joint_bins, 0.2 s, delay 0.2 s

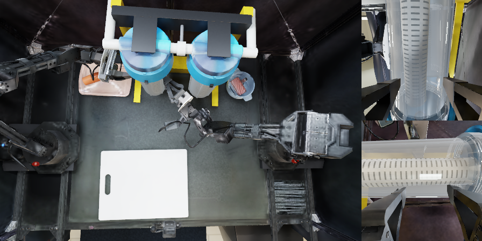R joints -10 18 32 44 -62 -119, 219 17 209, 73 68 4, -7 1 100, 61. L joints 68 19 31 -100 84 -40, 275 121 206, -21 -98 3, 98 -21 -1, 61. Camera -7 0 856, 14 -5 -99, -1 -100 5

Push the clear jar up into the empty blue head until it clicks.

128 124 127 128 130 125 255 128 124 126 127 128 123 255
